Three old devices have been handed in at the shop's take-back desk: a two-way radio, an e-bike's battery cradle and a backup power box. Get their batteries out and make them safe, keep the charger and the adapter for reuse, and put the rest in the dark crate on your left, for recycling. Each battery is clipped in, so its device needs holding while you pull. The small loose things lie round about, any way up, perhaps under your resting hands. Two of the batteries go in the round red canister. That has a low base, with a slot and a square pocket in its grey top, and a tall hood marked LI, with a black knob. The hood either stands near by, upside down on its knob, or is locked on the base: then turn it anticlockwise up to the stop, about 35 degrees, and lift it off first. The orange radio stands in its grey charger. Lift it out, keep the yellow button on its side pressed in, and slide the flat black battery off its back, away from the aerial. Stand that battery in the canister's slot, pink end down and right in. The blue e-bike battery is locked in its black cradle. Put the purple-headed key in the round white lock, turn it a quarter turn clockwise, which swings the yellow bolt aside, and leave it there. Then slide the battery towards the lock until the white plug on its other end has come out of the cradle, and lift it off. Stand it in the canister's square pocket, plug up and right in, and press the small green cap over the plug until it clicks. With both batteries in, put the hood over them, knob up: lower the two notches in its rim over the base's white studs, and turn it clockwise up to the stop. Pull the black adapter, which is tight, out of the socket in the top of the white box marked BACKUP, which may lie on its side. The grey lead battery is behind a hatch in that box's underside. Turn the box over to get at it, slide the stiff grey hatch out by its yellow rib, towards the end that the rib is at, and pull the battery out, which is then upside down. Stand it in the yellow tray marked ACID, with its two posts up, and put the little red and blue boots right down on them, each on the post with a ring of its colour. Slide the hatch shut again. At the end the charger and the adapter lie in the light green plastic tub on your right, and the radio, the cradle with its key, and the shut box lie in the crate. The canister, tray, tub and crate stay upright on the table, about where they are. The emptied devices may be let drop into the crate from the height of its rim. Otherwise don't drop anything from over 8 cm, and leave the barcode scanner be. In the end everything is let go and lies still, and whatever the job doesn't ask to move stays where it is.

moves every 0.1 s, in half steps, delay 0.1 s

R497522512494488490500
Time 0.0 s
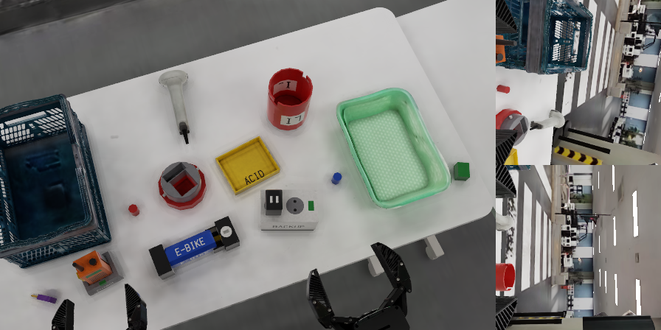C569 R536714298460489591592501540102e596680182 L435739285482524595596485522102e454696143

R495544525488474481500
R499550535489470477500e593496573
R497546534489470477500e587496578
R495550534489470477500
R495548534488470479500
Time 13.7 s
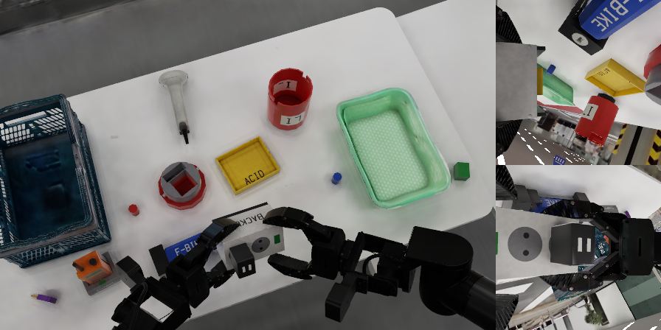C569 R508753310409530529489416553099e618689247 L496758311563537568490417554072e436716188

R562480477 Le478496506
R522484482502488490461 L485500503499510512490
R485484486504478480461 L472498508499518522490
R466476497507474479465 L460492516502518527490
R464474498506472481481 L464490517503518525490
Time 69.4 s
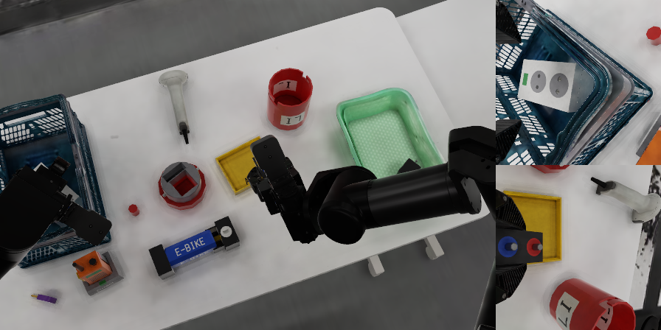C569 R507770353479571567591489540036e585670302 L397755333467588532446510416084e393663238

R467524530526516522490e465580474
R467526532526516522490e458584466
R471540529522514521490
R476550526521512517490
R489548514510508508490
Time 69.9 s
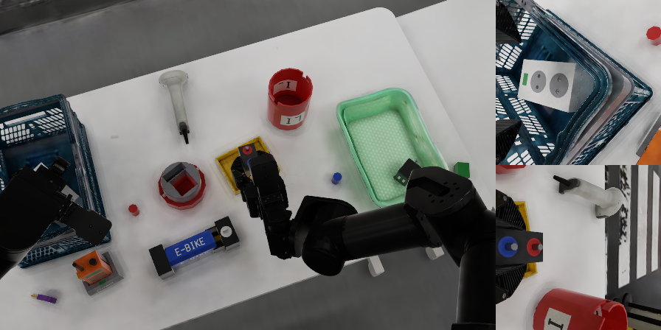C569 R499778361477551583596500527036e576687295 L397755333467588532446510416084e393663238

R497542505
R501524506
R499514504
R495504503502500500514
R495498505502500500514
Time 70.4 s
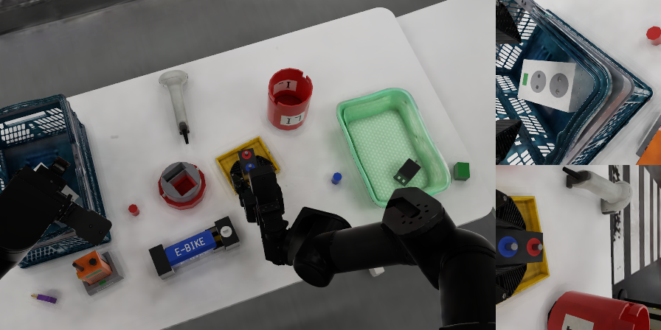C569 R499785361477550584596500526036e570694291 L397755333467588532446510416084e393663238

R496498501500500502512
R498500502500502502506
hold
hold
hold
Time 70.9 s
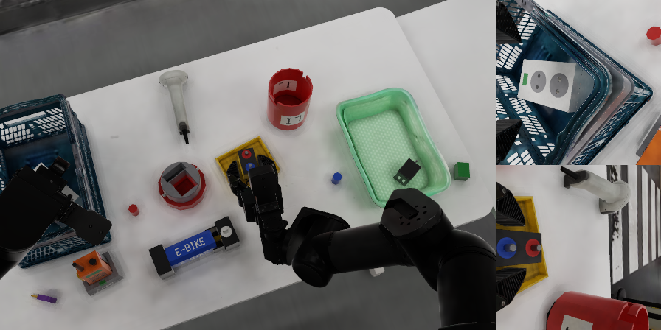C569 R499785362477549584597500526048e570694291 L397755333467588532446510416084e393663238

hold
R503476488
R505452478
R503438476
R501438476
R501464484
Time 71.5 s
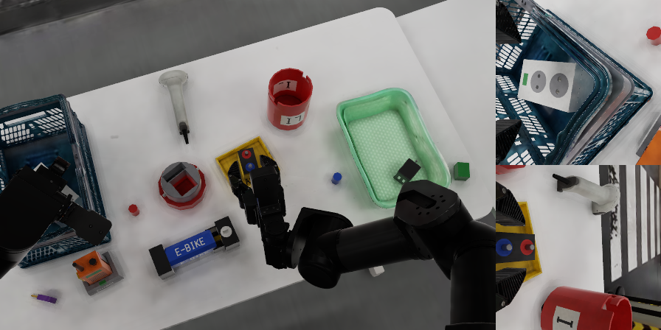C569 R500774357478549584597500525048e575690293 L397755333467588532446510416084e393663238

R499486494e515496497
Re509504496
hold
hold
hold
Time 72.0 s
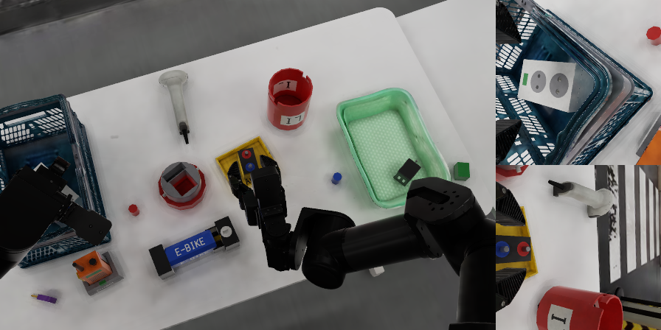C569 R500773356477549584597501526048e579686295 L397755333467588532446510416084e393663238

R476464489497488497491
R452426477495476495491
R431400477497470497493
R428404472495468495500
R423420467493466494500
R417428468493464494500e504454521
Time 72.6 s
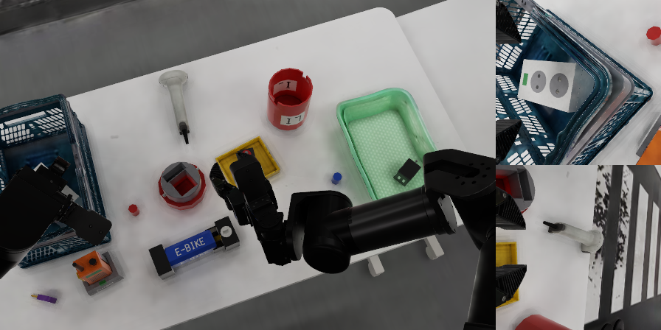C569 R485754349461556573587497549040e582675301 L397755333467588532446510416084e393663238

R423456469493464494500e493472515
R426472474495468497500
R449488481497478497500
R449502481497478497500
R443516480495474495500
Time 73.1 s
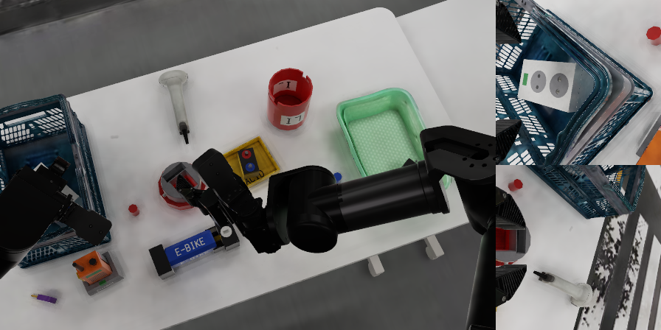C569 R470750341446562557571498570040e578669305 L397755333467588532446510416084e393663238

R449516481497478495500
R456526484497480495500
R453544480495478495500
R451548481497478495500e455524499
R457554482497480495500e459530493
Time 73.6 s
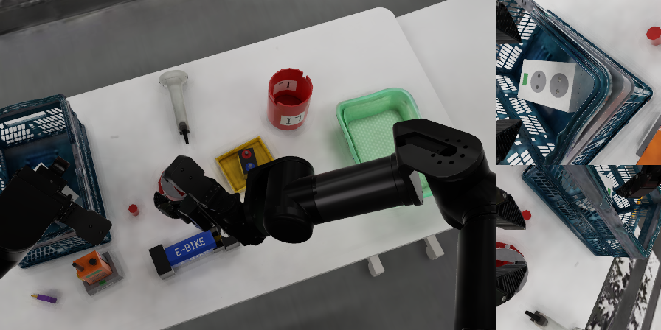C569 R457758335438566542555498584040e569670306 L397755333467588532446510416084e393663238

R461562483495482497500
R464558486497484497500
R479542491499490496500
R484534490498492498500
R481532492498492498500
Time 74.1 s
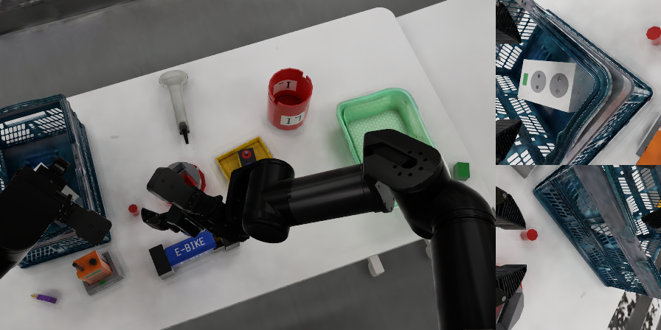C569 R449769332435569532544499590040e560675305 L397755333467588532446510416084e393663238

R483534492498492498500
R487526493498494498500
R491522496498496500500
R491518494498496500500
R493516494500496498500
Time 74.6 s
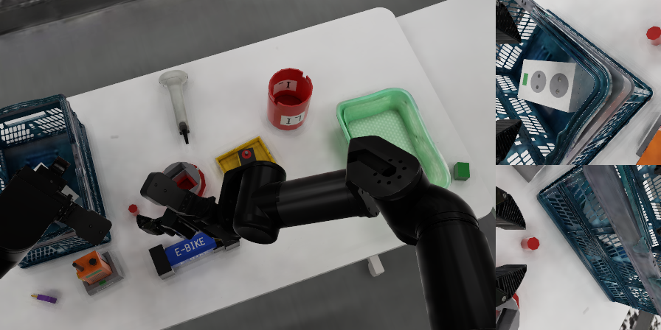C569 R446775330434570528540500592040e555678303 L397755333467588532446510416084e393663238

R491514494500496498500
R491516494498496500500
R493516494498496500500e494516490
R497510497
R497502497
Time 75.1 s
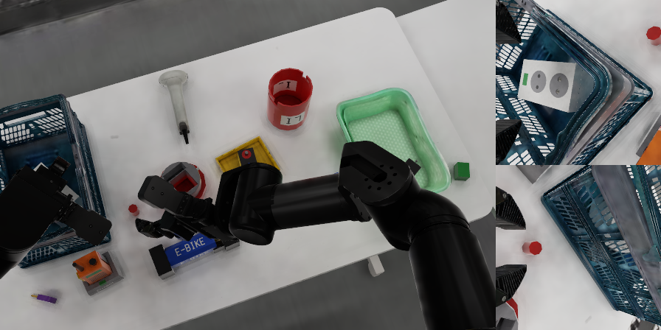C569 R445779329434571526537500593040e552680302 L397755333467588532446510416084e393663238

hold
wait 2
R484514507
R475526513500496500500
R474526515
R486520515
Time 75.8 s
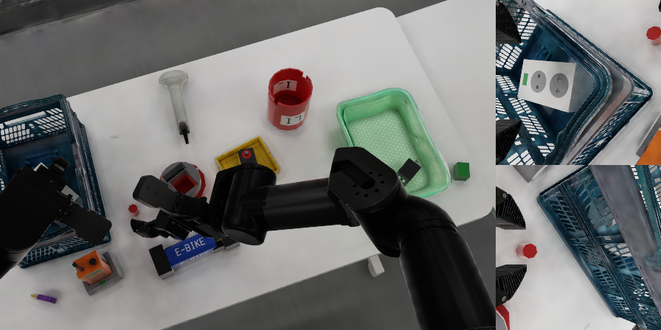C569 R440782331433570525535500594040e548683300 L397755333467588532446510416084e393663238

R488518508
R489516506
R489512504
R490512506
R489512504e487518483
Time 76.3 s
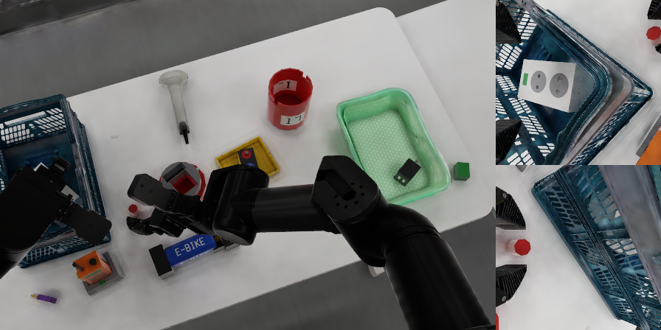C569 R438785333434571525535500594040e542685297 L397755333467588532446510416084e393663238

R489512504e489518483
R491510502
R493504503500500500460
R498502502500500500460
R498500500500500500470
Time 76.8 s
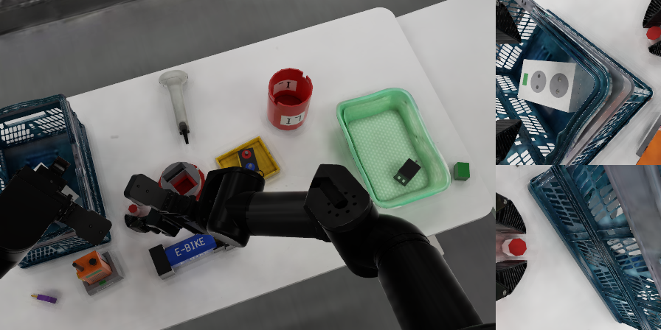C569 R436787333434571525535500594020e541687295 L397755333467588532446510416084e393663238

R500500500500500500481
R500500500500500500481
R498500500500500500481
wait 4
R500470500
R500438500
R512418511502504502490
R526422512502510502490
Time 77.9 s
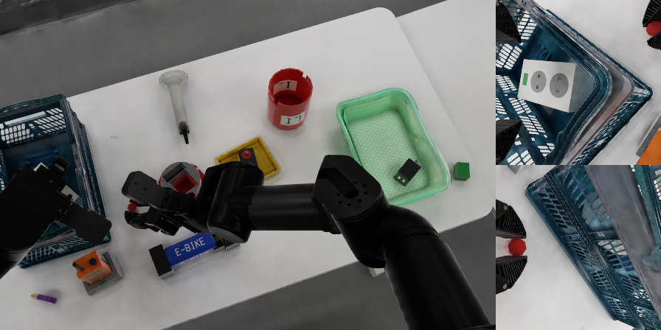C569 R437779334434571526536500593020e546684298 L397755333467588532446510416084e393663238

R548444512500516502490
R557458512500518502490e574496510
R560470515500520500490e569502501
R561474511498522502490
R563474512498522502490
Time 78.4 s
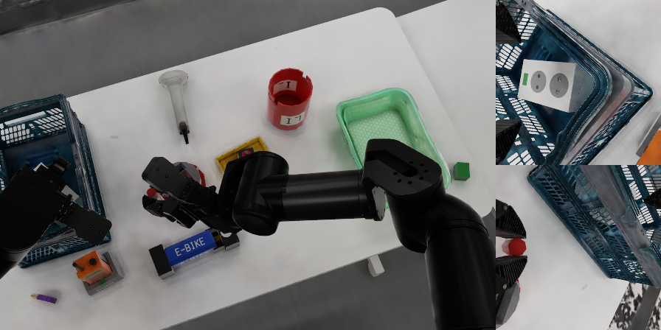C569 R452769338440571537552500585020e562680302 L397755333467588532446510416084e393663238

R565478514500520502490
R563482512500520502490
R567486512500522500490
R565488514500522500490
R565490514500522502490e551508480
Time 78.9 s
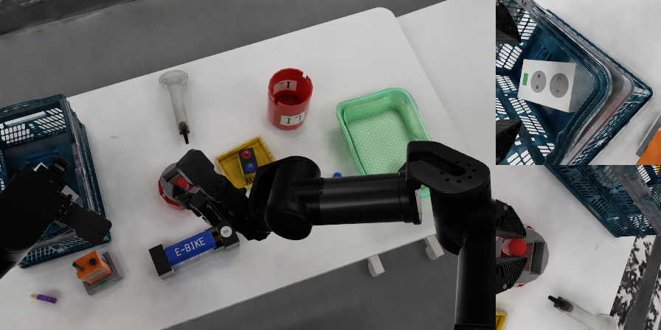C569 R469765342448571548568500574020e576680300 L397755333467588532446510416084e393663238

R570494515500524502490e552510476
R569498513500524500490
R567500512500522500490
R569504513498522502490
R570506515498524500490
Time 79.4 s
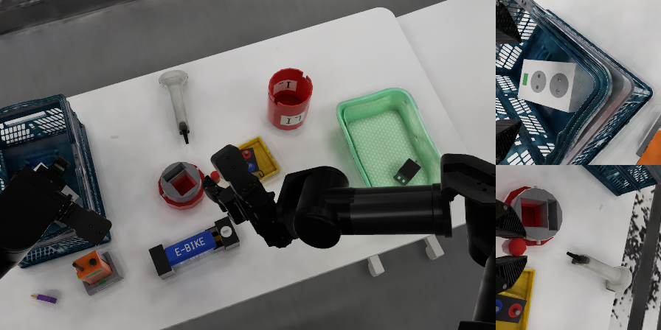C569 R486765346459571557581500558020e587681296 L397755333467588532446510416084e393663238

R568508515500524500490
R566512514500522500490
R565516512500520500490
R539508508500512500490e520510482
R531508507500510500490e516510483
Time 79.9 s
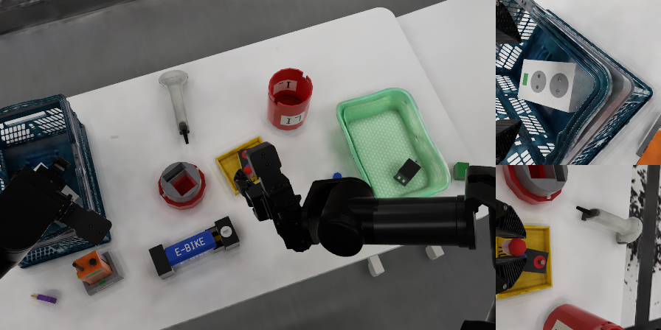C569 R501767349469571564590500544020e594681292 L397755333467588532446510416084e393663238

R533506509500512500490
R535508508500512500490
R529508506500510500490
R525506505500508500490
R521506507500506500490
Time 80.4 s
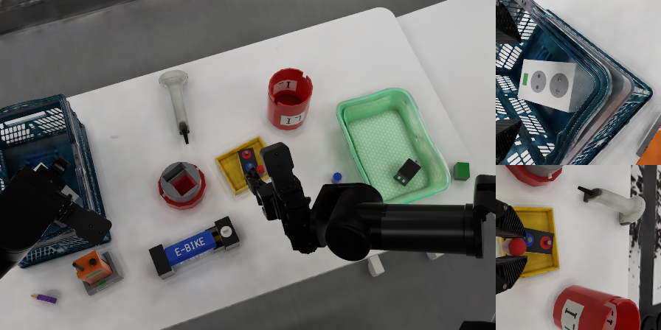C569 R507769350474571566593500536020e596682289 L397755333467588532446510416084e393663238

R519504506500506500490
R519504506
R519504506500506500490
R517504506500506500490
R510502502
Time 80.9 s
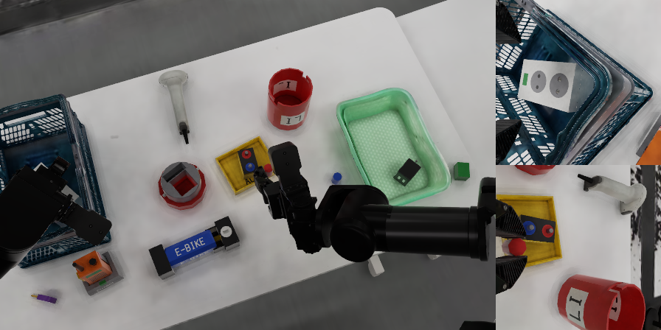C569 R511770351476571567594501533020e597683289 L397755333467588532446510416084e393663238

R507500504
R505498503
R505500503
R503500503
hold
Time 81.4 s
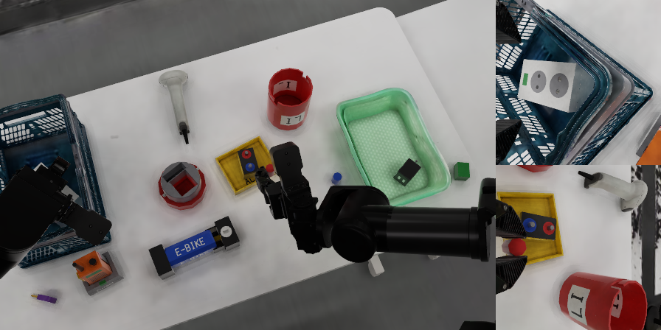C569 R511770351477571567595500532020e596683289 L397755333467588532446510416084e393663238

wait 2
R481500521
R465502539
R464496533
R471496529
R472500527
R467496528
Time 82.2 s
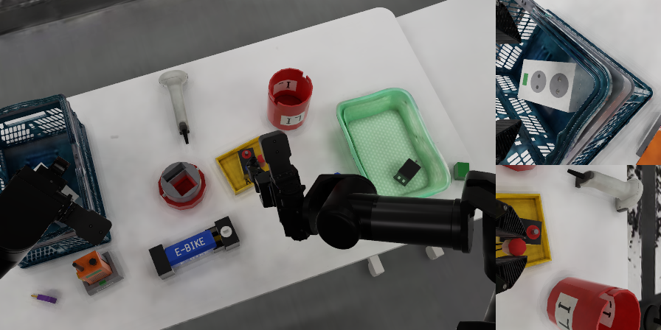C569 R505771359478571567595500532020e591684291 L397755333467588532446510416084e393663238

R477496524
R485498513
R485500511
R486504509
R483502511500498500490
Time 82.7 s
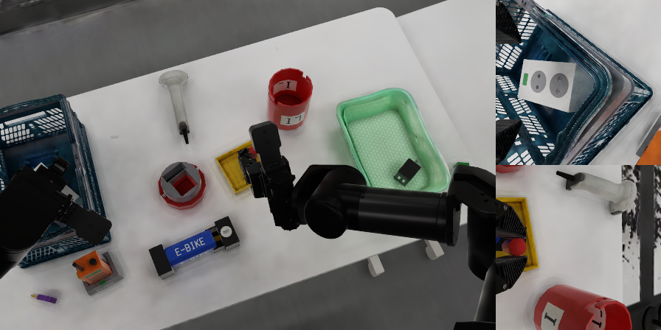C569 R502772362478571567595500532020e586685293 L397755333467588532446510416085e393663238

R485502511
R483502511
R484504509
R488502508
R493498505
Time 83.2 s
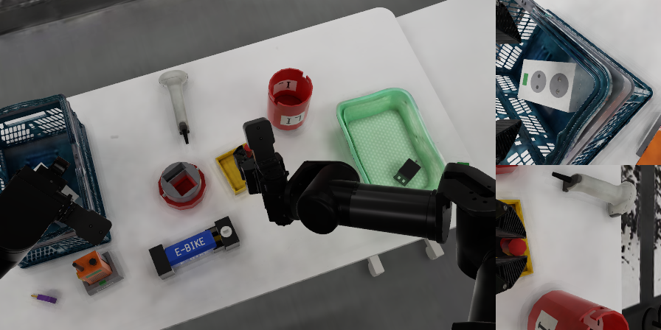C569 R499773365478571567595500532020e583686294 L397755333467588532446510416085e393663238

R496496501
R494496499
R494498499
R494498501
R496498501
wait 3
R498500498500498498490
R497502497
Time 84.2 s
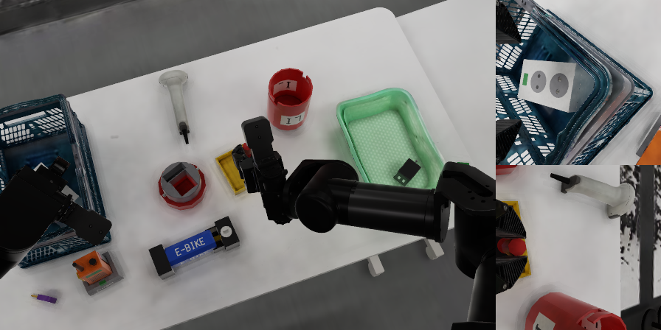C569 R499773365477571567595500532020e583686294 L397755333467588532446510416085e393663238

R497504497
R500508498
R504508499
R502510498
R501514496
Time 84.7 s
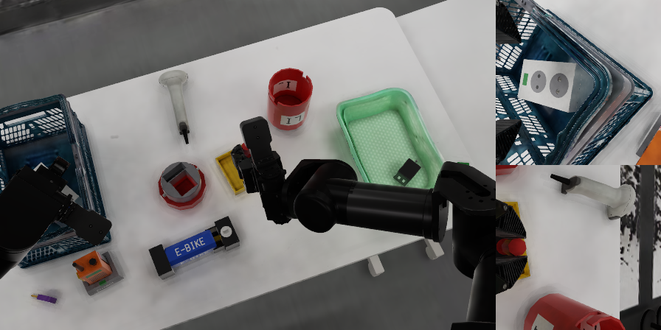C569 R498773365477571567594499533020e582686294 L397755333467588532446510416085e393663238

R501516496
R503512497
R503512495
R506512493
R506512493
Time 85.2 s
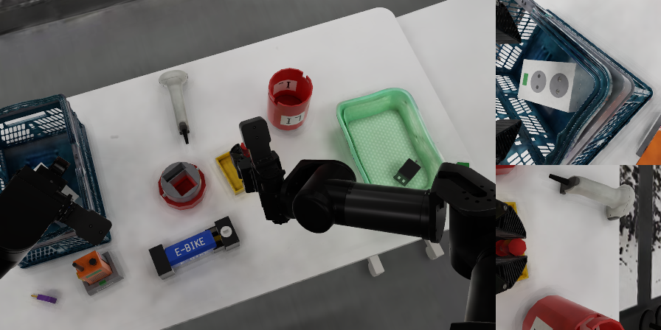C569 R498774366477570568594500533020e582686294 L397755333467588532446510416085e393663238

R506512491
R506512491
R506510493
R506510493
R506510493
R506510493
R506510493
R506510493
R506510493
R506492493
R506476493
R518474481
R528474475
R535484469
R530492467502502502490
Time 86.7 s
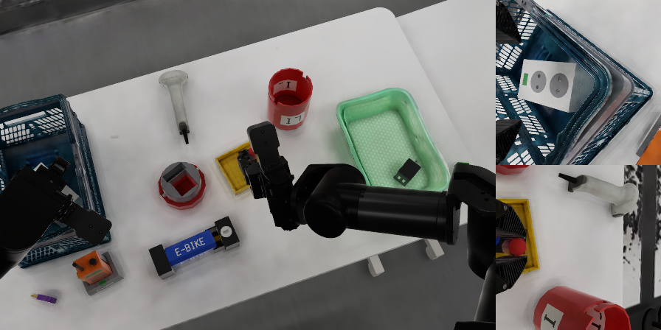C569 R504771359478571566594499533020e588684293 L397755333467588532446510416085e393663238

R524492474
R511492486
R510492492
R510490492
R514492491
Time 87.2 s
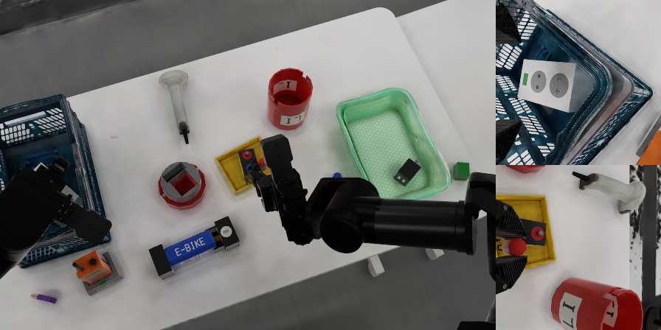C569 R509771354478571566595499532020e594684290 L397755333467588532446510416085e393663238

R510492494
R509492496
R509492496
R510492494
R505490497
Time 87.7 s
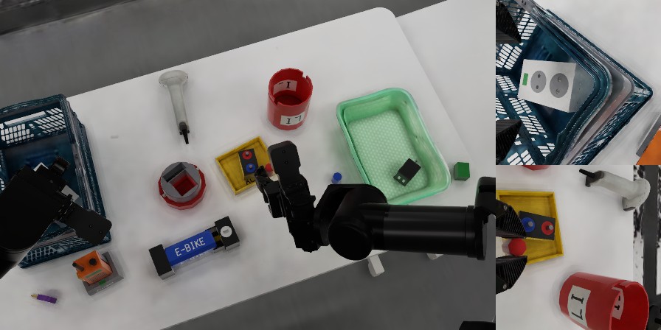C569 R511771351478571566595500532020e597683289 L397755333467588532446510416085e393663238

R502492500
R499490506e504504493
R499490506
R496490507
R496490507
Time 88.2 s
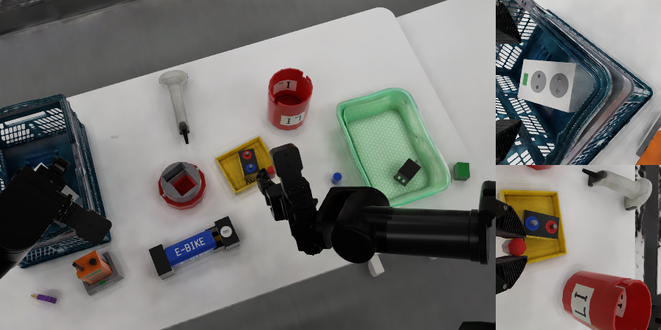C569 R512771351478571566595500532020e598684288 L397755333467588532446510416085e393663238

R499492506
R499494504
R499496504
hold
hold
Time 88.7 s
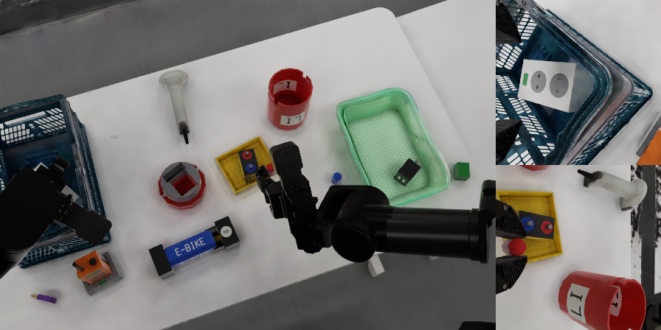C569 R512770352477571567595500532020e597684288 L397755333467588532446510416085e393663238

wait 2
R482502519
R464502535
R466496534
R475496531
R476500527
